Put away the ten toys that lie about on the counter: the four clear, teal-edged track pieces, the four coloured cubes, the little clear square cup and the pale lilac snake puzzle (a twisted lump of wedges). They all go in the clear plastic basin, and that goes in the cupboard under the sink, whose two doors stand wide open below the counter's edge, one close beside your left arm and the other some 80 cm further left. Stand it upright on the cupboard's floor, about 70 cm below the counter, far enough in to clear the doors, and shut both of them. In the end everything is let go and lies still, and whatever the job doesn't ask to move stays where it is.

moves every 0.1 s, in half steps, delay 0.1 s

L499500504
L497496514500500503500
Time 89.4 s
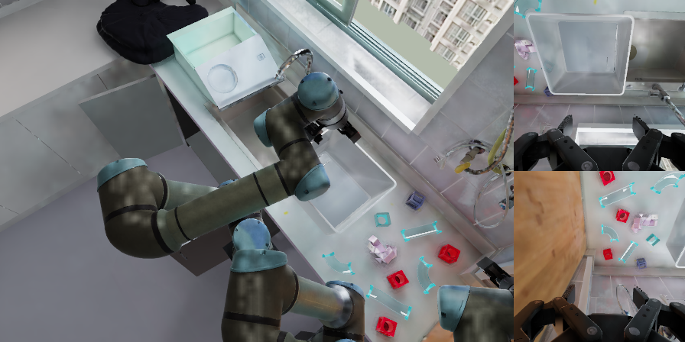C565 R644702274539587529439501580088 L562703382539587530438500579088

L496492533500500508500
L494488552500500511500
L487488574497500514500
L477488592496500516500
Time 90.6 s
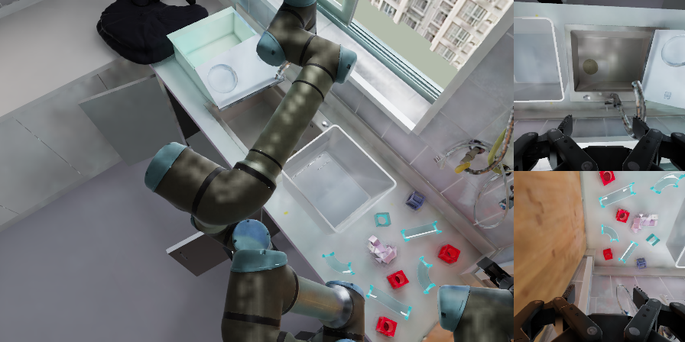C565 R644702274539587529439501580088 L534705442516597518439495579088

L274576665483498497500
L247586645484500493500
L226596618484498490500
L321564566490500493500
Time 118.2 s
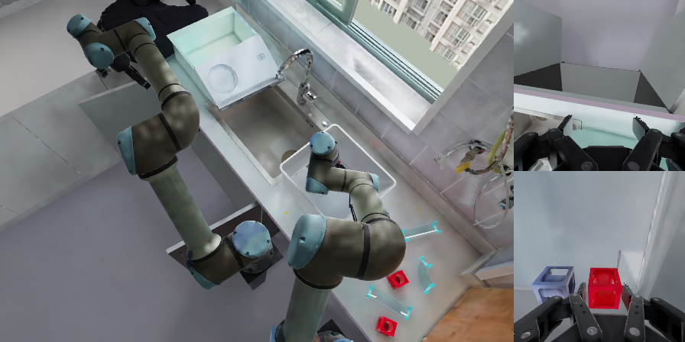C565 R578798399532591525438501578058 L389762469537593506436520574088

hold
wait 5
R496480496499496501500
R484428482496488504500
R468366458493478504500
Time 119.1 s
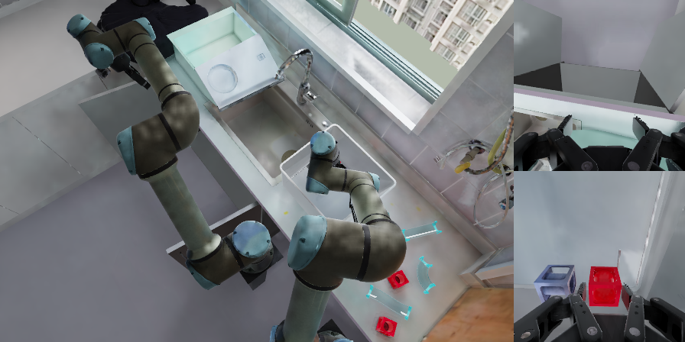C565 R577795399531592525436501577058 L389762469537593506436520574088

R455320434492470506500
R449314414492468506500
R451338413492472506500
R467394434494480503500
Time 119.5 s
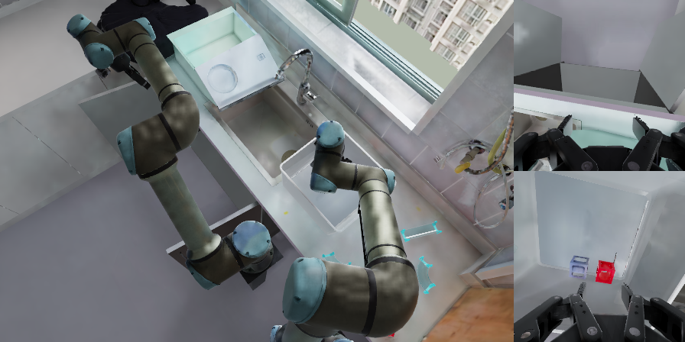C565 R570765387524594525424502565058 L389762469537593506436520574088

R483450466497490503500
R494488492
hold
hold
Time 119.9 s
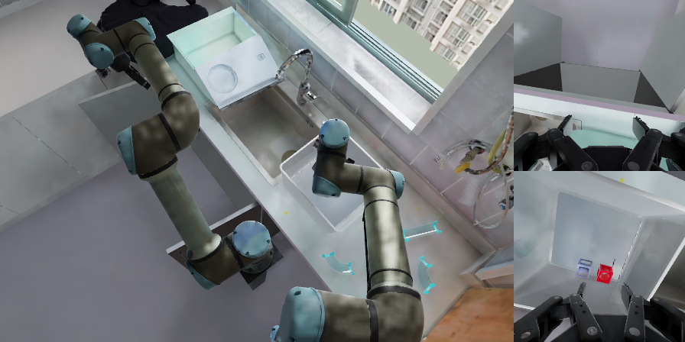C565 R566755380520595525420501560058 L389762469537593506436520574088

hold
R508502494
R534502480496500499500
R567502457493500496500
R601504428486498495500
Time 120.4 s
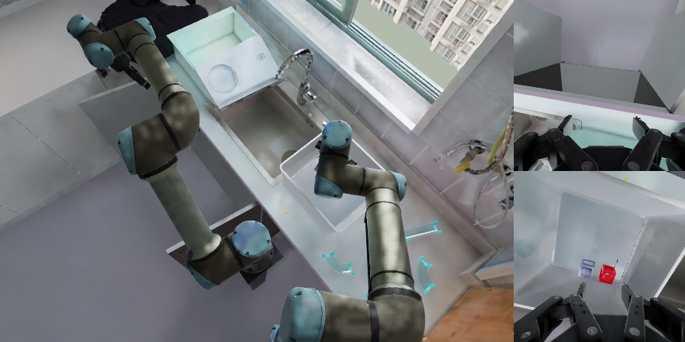C565 R570755378521595524420503560058 L389762469537593506436520574088

R626508399483498495500
R644510372479496496500
R648514345477496497500
R643518321475496500500
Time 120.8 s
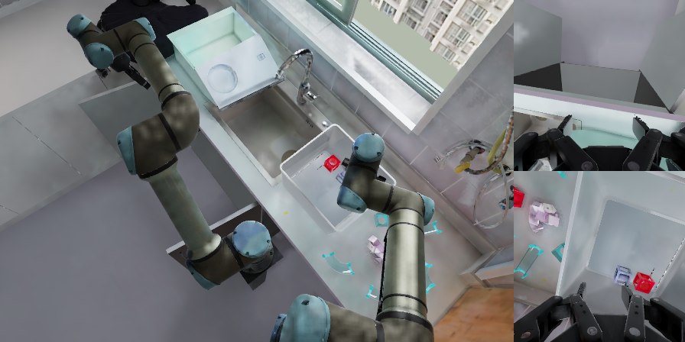C565 R593757359523596513419511557058 L389762469537593506436520574088

R629524302475496503500
R610530289473494507500
R586536283475494512500
R558540283475494514500
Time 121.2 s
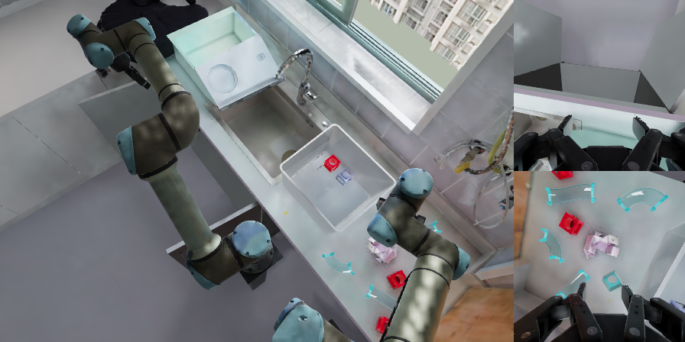C565 R615762323520598498417518552058 L389762469537593506436520574088

R530546289479494516500
R505550303482494519500
R485552321486494520500
R470552342489494523500
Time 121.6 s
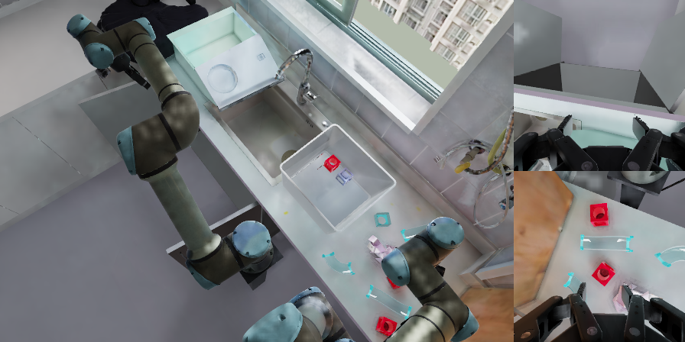C565 R620770285510598486413516547057 L389762469537593506436520574088

R459550365492494523500
R453548387495494520500
R454544413497496517500
R458538434500496514500
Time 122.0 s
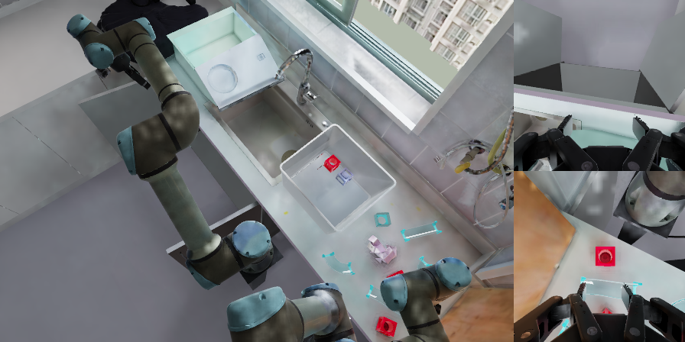C565 R613779261497598481410506543057 L389762469537593506436520574088

R468528455500498511500
R478516473500498506500
R491506489
R497502497
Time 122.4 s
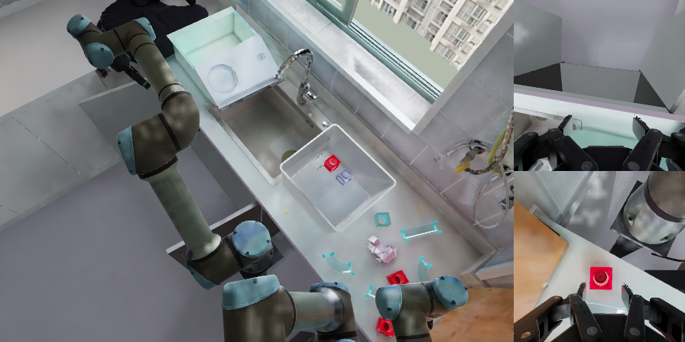C565 R608784253492598481409501542057 L389762469537593506436520574088

hold
hold
hold
R500512497500502500514
R500522494500502500514
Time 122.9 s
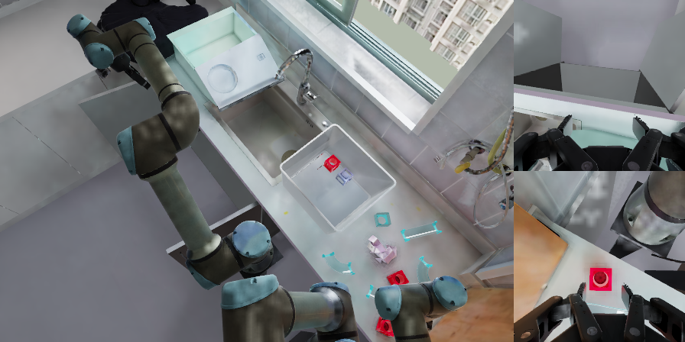C565 R608784253492598481409500542058 L389762469537593506436520574088

R500532492500504500514
R500532492500504500500
R498532493
R498530493500504503500
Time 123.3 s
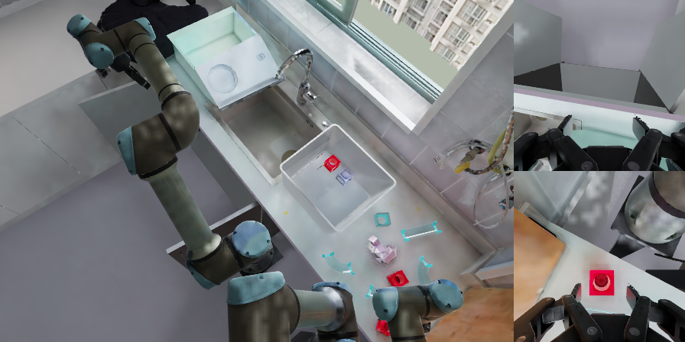C565 R608790252491598481410501544071 L389762469537593506436520574088

R498530493
R498532493
R497532494
R497530494
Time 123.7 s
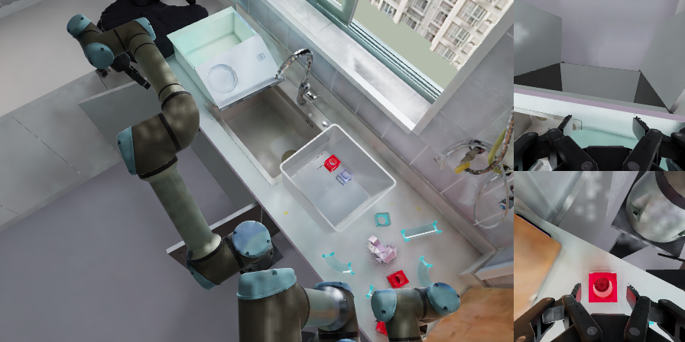C565 R607795251490598481411500545071 L389762469537593506436520574088

R497528494
R497526494
R499522496
R499516496
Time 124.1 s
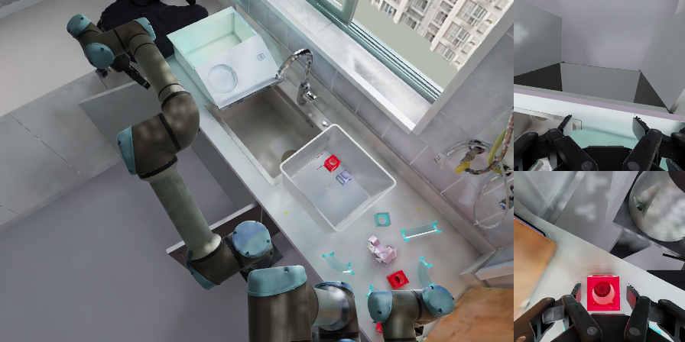C565 R607800250490598481411500545071 L389762469537593506436520574088

R500512497
R499508499500500500460
R500504500500500500460
R500500500500500500460
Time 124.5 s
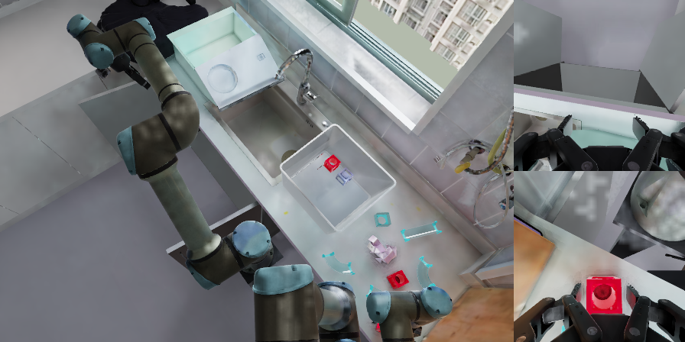C565 R607803250490598481411499545055 L389762469537593506436520574088

R500500500500500500460
R500500500500500500460
R500500500500500500460
R500500500500500500460
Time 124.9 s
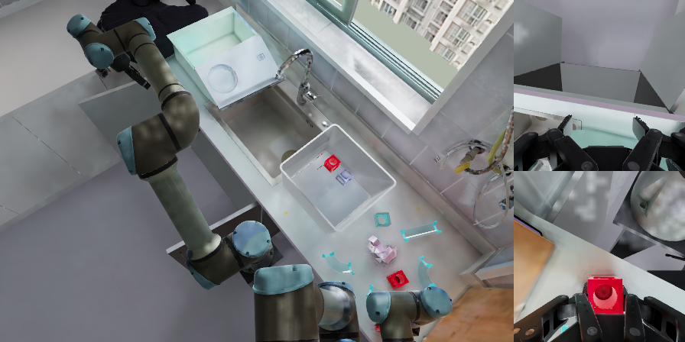C565 R607803250490598481411499545045 L389762469537593506436520574088

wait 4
R500488500
R501476501
R503466503
R504466504
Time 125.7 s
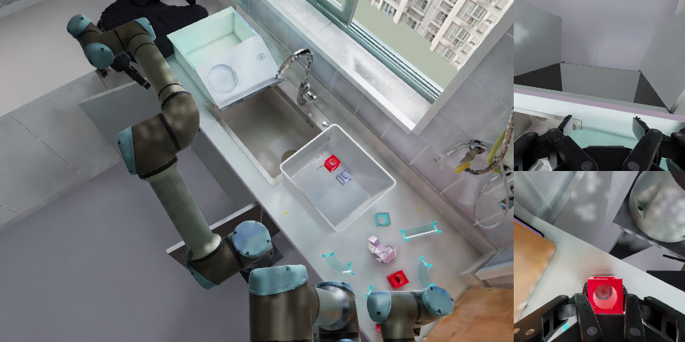C565 R606800250490598481411499545045 L389762469537593506436520574088

R503466503
R503472503
R501484501
R501494501
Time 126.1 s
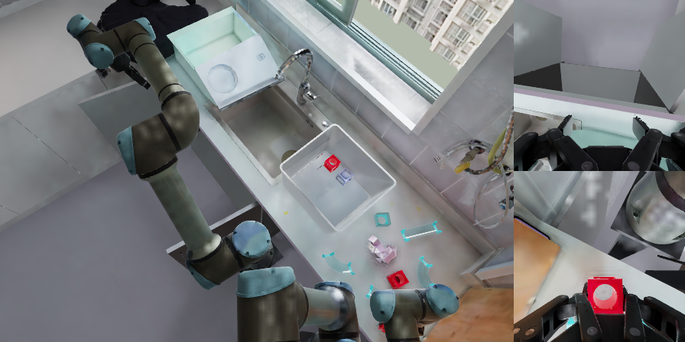C565 R607795250490598481411499545045 L389762469537593506436520574088

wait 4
R504498504
R511488511500502497490
R524474524
R536458538499506496490
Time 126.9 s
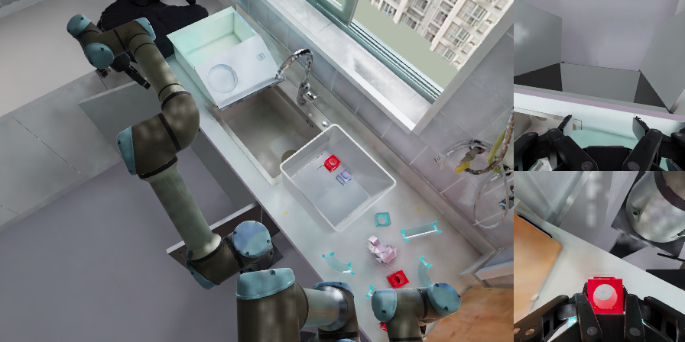C565 R608793251491598481411500546045 L389762469537593506436520574088

R546448556499508496490
R550440574497510494490
R554434594498510493490
R552430612497510492490
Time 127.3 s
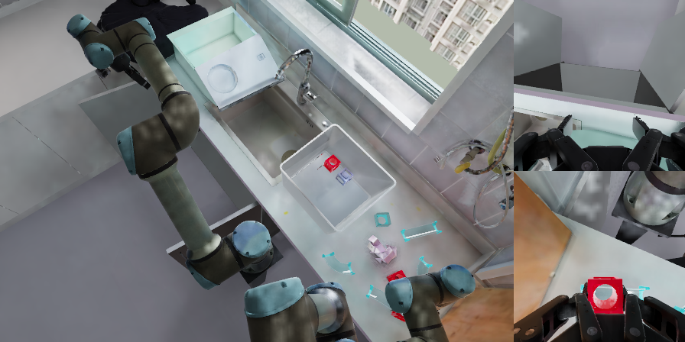C565 R618782265493598481414504551045 L389762469537593506436520574088

R545430631498512490490
R536432649497512492490
R522434664500514492490
R506438677500514492490
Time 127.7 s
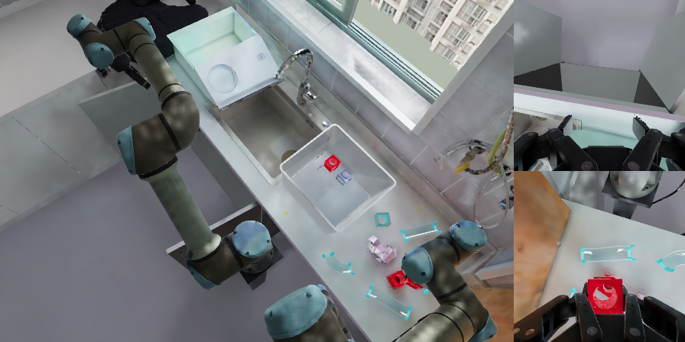C565 R624770287497598480418509556045 L389762469537593506436520574088

R487444683500514492490
R470452686500512492490
R451460682500512492490
R434466673500512492490
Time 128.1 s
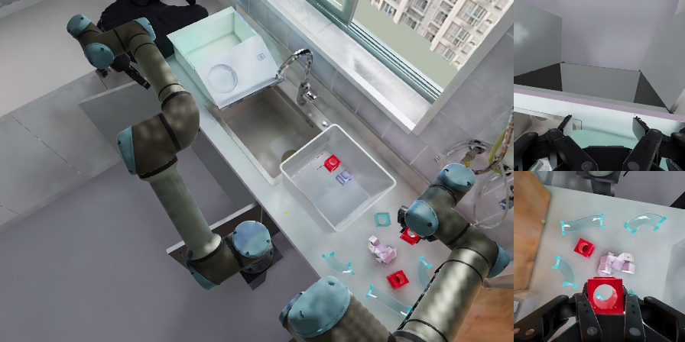C565 R622760320501598480424514563045 L389762469537593506436520574088

R423474659500512492490
R418480641501510493490
R421486618503508494490
R429490596501506496490
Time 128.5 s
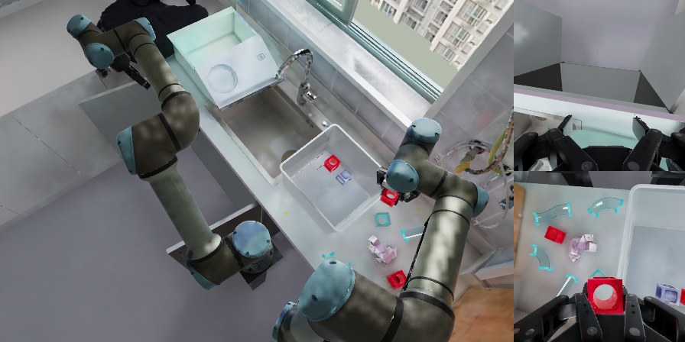C565 R608755348505598481429517568045 L389762469537593506436520574088

R444494569
R465498541500504497490
R483500517
R496502504
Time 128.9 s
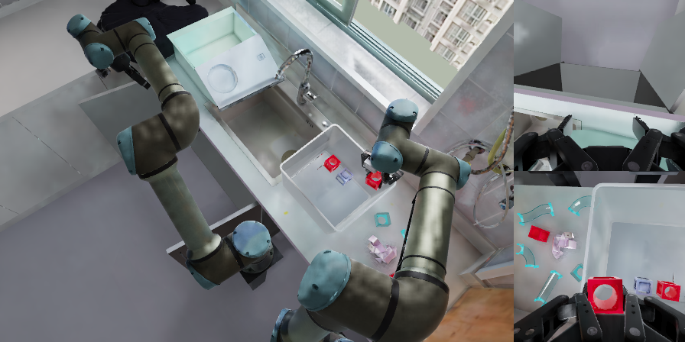C565 R599754360506598481431518571045 L389762469537593506436520574088

hold
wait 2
R503528508
R505594527497502500490
R503674542496506501490
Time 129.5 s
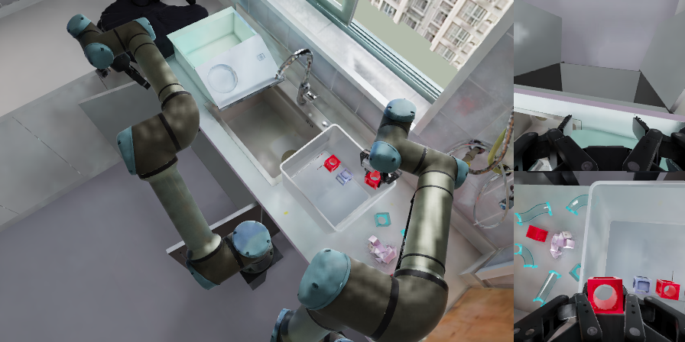C565 R599757362507598481432518571045 L389762469537593506436520574088

R498724542494508500490
R490720527494508500490
R489660511496504501490
R493576502
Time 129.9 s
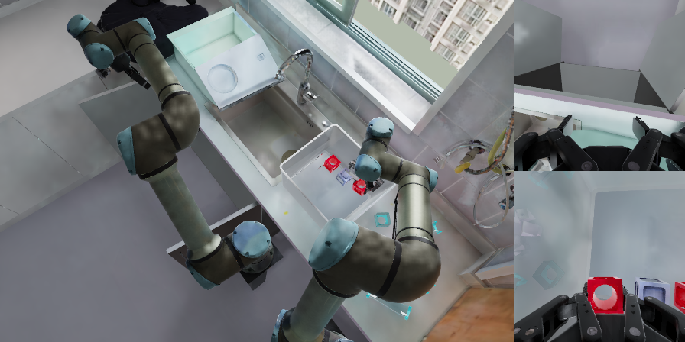C565 R599796368505597478435521573045 L389762469537593506436520574088

R497520500
hold
hold
hold
R499500499500500500514
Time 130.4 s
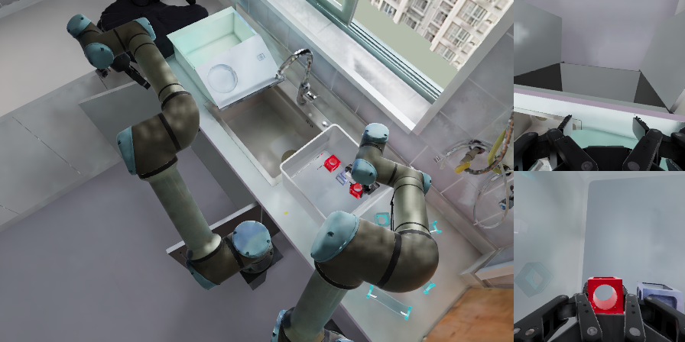C565 R598799368505597478435520573045 L389762469537593506436520574088

R499500499500500500512
R499498499500500500512
R500496500500500500508
R500488500
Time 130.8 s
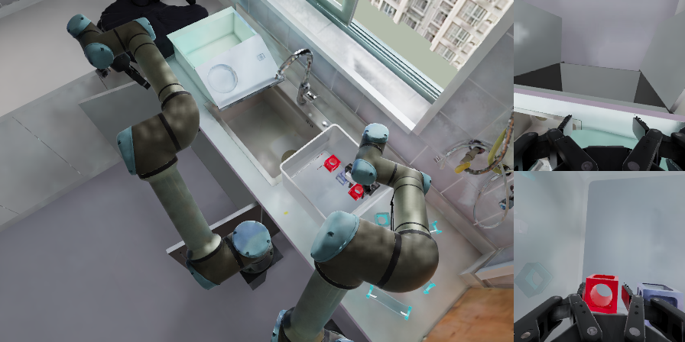C565 R598799368505597477435520573058 L389762469537593506436520574088

R500480500
R499482501
R499490501
R500496503
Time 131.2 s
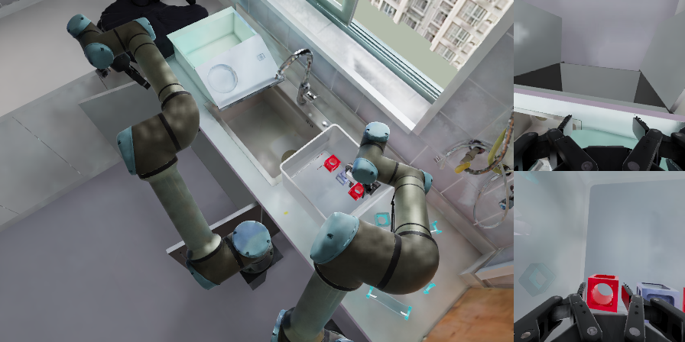C565 R598797368505597477435520573058 L389762469537593506436520574088

R500496503
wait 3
R503470500500496500500
R507400498500482503500
R513314490500466506500
R511260472500458508500
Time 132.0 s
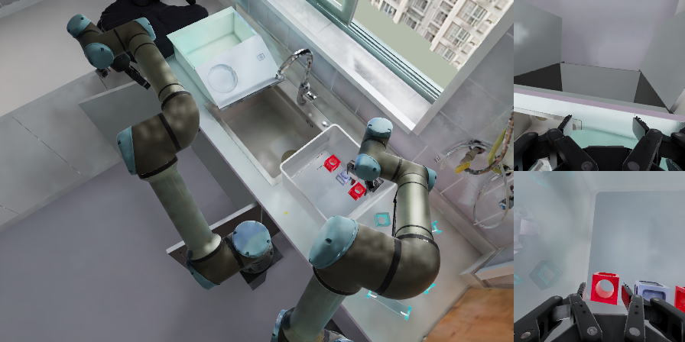C565 R599781368505597478428519566058 L389762469537593506436520574088

R504266456502460507500
R498332459500470506500
R498420479500486503500
R500480494
